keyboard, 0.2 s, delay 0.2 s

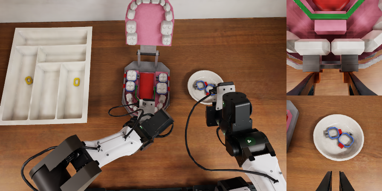R 248 734 260, 2 72 70, 99 -10 7, 10. L 15 867 234, 2 87 50, 100 1 -5, 38. Camera 906, 1 93 36, 100 -1 0

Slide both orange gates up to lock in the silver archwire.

R> x1 L> d1 r7 w2 x6
